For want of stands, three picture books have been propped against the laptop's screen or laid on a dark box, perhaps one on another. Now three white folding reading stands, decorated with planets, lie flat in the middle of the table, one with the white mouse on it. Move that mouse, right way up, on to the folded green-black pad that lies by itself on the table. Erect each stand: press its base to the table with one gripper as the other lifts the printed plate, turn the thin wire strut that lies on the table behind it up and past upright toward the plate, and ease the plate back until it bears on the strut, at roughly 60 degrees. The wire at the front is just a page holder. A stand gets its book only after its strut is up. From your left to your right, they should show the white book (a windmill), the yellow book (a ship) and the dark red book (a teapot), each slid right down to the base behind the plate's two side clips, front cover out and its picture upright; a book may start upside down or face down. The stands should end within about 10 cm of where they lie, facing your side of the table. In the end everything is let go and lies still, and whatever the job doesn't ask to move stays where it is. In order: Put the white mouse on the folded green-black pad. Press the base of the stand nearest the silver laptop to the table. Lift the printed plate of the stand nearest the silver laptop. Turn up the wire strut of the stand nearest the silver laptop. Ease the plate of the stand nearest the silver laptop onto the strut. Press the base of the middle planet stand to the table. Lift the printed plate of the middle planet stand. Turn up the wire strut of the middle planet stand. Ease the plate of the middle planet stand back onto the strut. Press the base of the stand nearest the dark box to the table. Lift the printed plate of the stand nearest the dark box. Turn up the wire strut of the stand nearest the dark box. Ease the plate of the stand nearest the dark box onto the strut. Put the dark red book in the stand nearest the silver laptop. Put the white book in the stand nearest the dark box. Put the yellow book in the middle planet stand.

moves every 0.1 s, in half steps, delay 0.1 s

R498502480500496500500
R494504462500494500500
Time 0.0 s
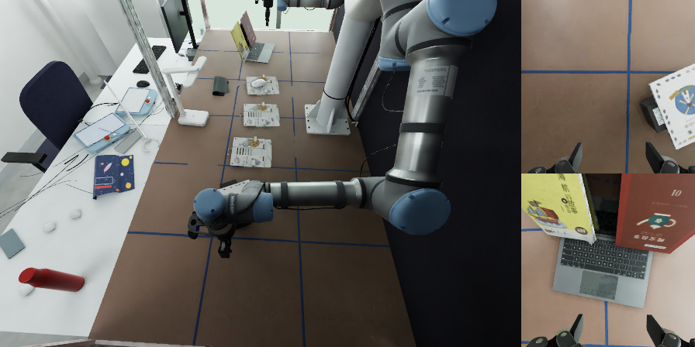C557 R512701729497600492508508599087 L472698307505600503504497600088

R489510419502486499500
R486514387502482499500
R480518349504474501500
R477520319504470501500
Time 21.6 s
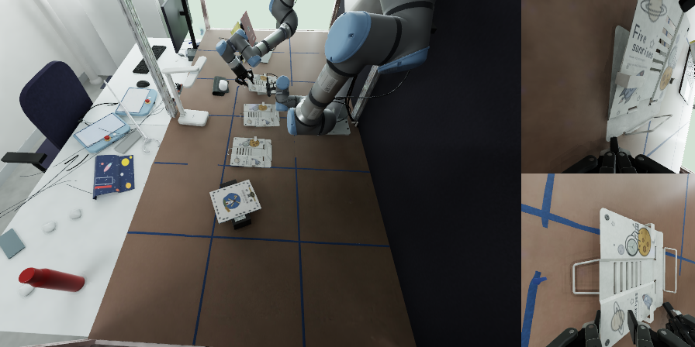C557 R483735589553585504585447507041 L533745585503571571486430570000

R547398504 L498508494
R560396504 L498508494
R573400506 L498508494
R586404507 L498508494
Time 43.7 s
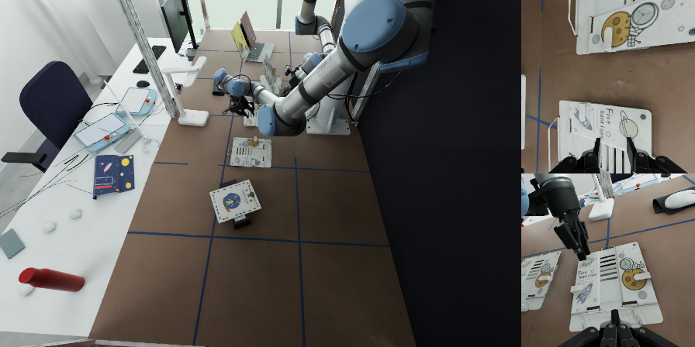C557 R528727533434571475497530595000 L483736512546589502411546497040

R502556445504470520500 L490504501
R496542468504484511500 L494500502
R494526481502492506500 L497498503
R495514491
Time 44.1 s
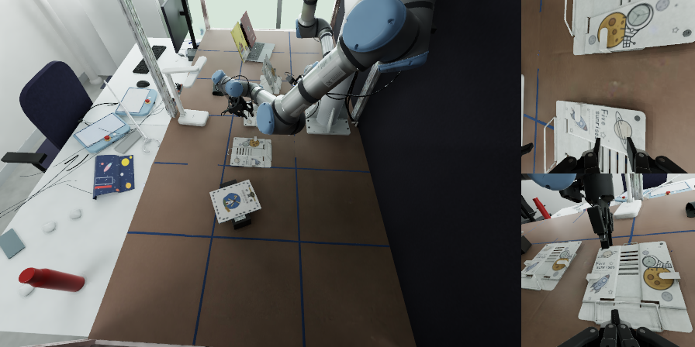C557 R529734525432565466479527594000 L482737511546589502412547496040

R496506495
hold
hold
hold
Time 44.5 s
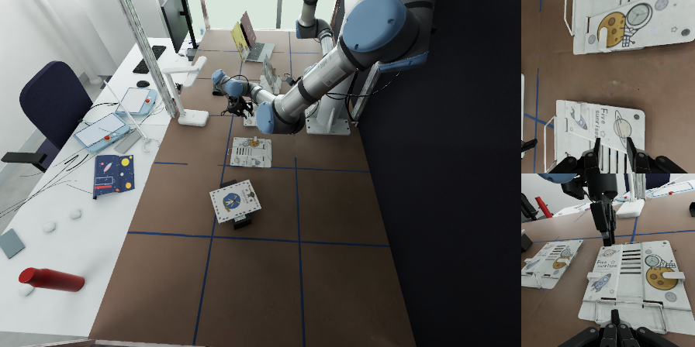C557 R529735524432564466478526594000 L481737512546589502412546496040

hold
R492512500 L490506501
R485526498 L479512500
R475538495 L467520502
R470548493 L458526501
R470544491 L465530501
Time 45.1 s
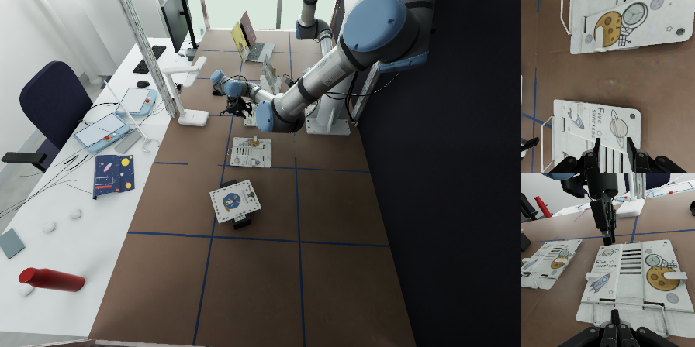C557 R527737524431564466478526594000 L479738512546589502412546496040

R471538488 L473532500
R478526490 L483524499
R486516494 L489518499
R492508496 L494510500
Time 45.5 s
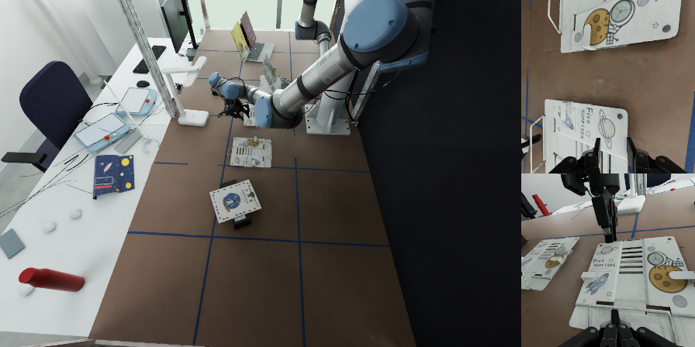C557 R524742522431564466478526594000 L476741512546589502412546496040

R497504499 L498506501
hold
hold
hold
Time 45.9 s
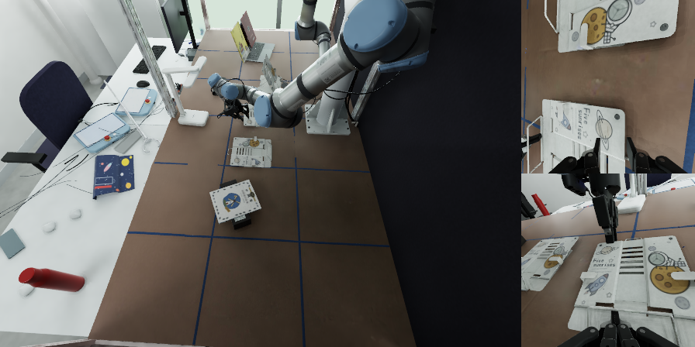C557 R523743522431564466478526594000 L475742512546589502412546496040

R500502500
R500504500
R500506500
R500506500
R500506500
R500506500
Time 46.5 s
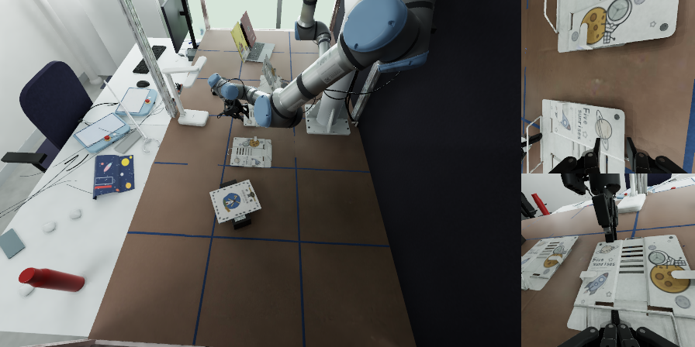C557 R523743522431564466478526594000 L475742512546589502412546496040

R500506500
R500506500
R500506500
R500506500
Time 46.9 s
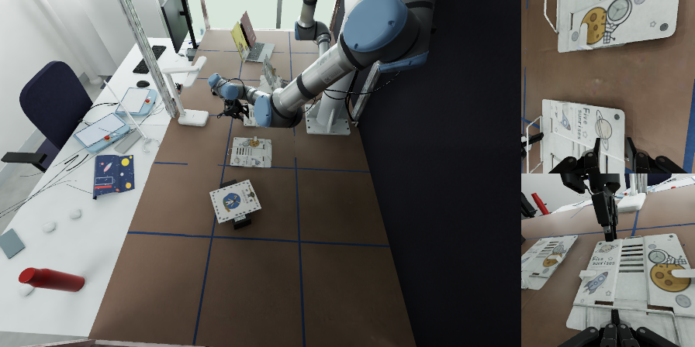C557 R523744522431564466478526594000 L475742512546589502412546496040

R500508500
R500506500
R500506500
R500506500
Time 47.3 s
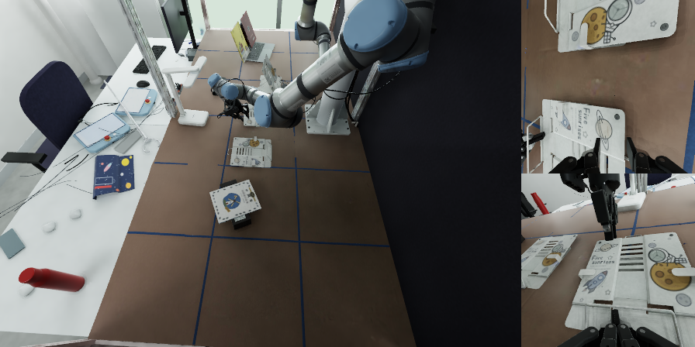C557 R523745522431564466478526594000 L475742512546589502412546496040

R500506500
R500508500
R500500500
hold
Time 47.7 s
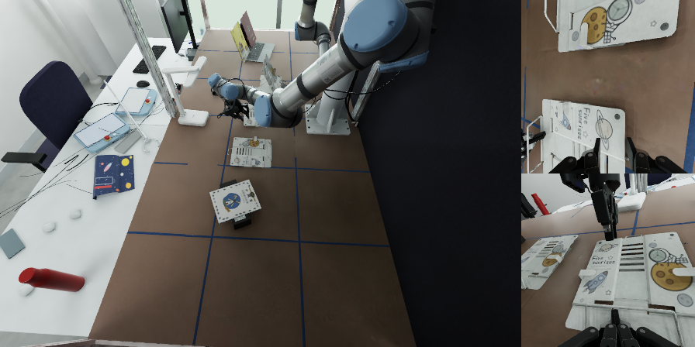C557 R523745522431564466478527594000 L475742512546589502412546496040

R501498502
R501496502
R501496502
hold
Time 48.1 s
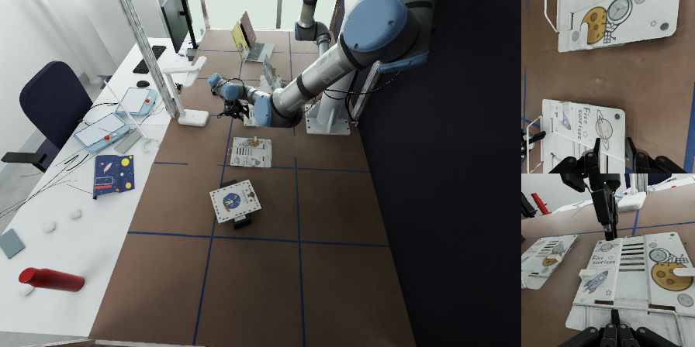C557 R523745522431564466478526594000 L475742512546589502412546496040

L499502498
L499504498
L499504498
L499506498
L499508498
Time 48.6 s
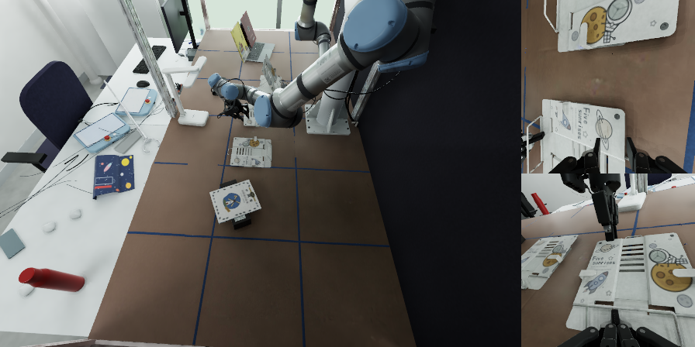C557 R523745522431564466478526594000 L475742512546589502411546496040

L500506500
L500506500
L501506502
L499504503
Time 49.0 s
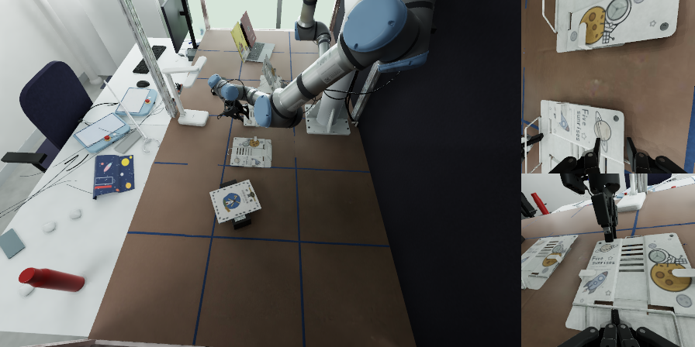C557 R523745522431564466478526594000 L475743512546589502412547496040

L499504503
L499506503
L501504502
L501506502
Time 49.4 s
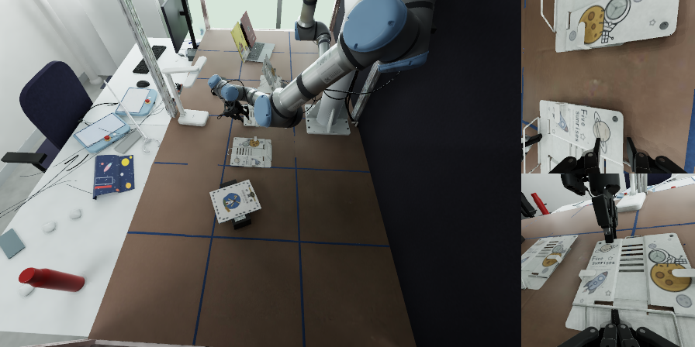C557 R523745522431564466478526594000 L475744512546589502412547496040

L501506502
L501506502
L499506503
L500500500
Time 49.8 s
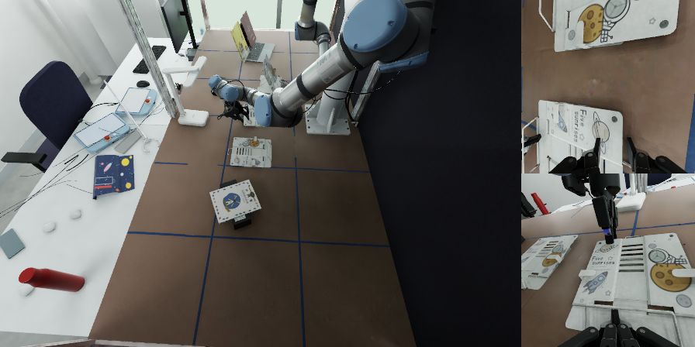C557 R523745522431564466478526594000 L475744512546589502412546496040

L500500500
L501498497
L501496497
L501496497
hold
